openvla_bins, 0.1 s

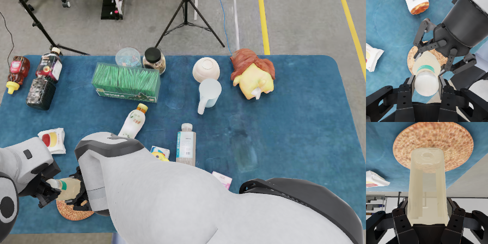R -341 206 709, -86 26 45, 9 93 -37, 59. L -349 168 613, 0 38 92, 63 72 -29, 36. Camera 846, 1 -37 -93

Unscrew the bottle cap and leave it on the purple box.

128 128 128 128 128 128 57 128 128 128 128 113 91 1
